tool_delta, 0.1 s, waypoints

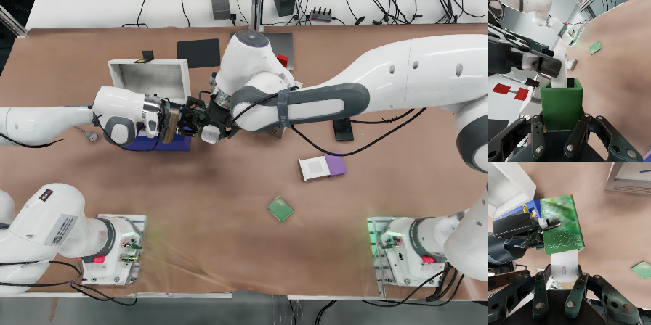R -125 703 323, -39 90 -22, 91 32 -27, 56. L -139 765 405, 87 48 3, -39 73 -56, 65. Camera 933, -2 95 31, 100 2 0

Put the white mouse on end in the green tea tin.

R514492515499501498459 L499501500500500500461
